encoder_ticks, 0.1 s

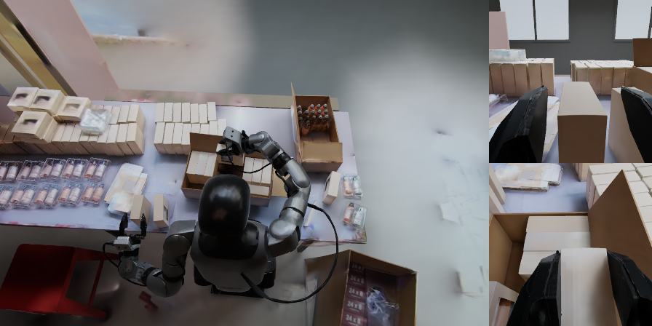R joints -81 -31 51 23 48 29 47, 345 77 179, 7 87 -49, 100 -7 2, 33. L joints 29 13 45 20 -63 -39 -75, 87 354 111, 95 5 30, 5 -100 1, 55. Camera -167 -37 1058, 46 2 -89, 7 -100 1
1130,1697,2623,2312,2595,2379,2583,33,2376,2191,2565,2275,1331,1602,1192,55

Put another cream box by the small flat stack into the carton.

1216,1716,2651,2289,2531,2281,2535,0,2306,2206,2583,2419,1320,1557,1106,56
